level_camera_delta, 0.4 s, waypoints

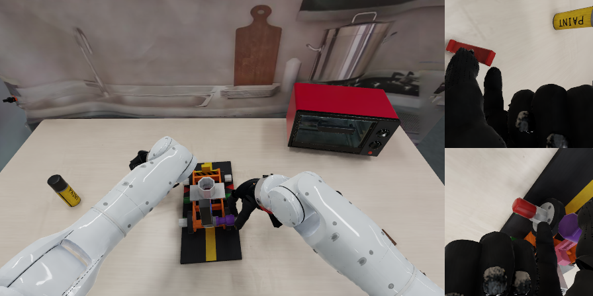R 32 606 301, -47 75 -46, 9 -47 -88, 35, tips -11 -131 195, -3 -180 191, -4 -127 90, 6 -125 86, 10 -127 69. L -251 629 416, -27 83 -48, -62 23 75, 15, tips -18 146 187, -16 163 178, -11 134 94, -1 132 79, 10 126 67. Camera 699, -1 73 68, 100 2 0

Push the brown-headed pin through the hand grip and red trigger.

R500500500500500500503t500500500i500501500m500500500l500500500 L503494503500503498503t501501500i500499500m500500500
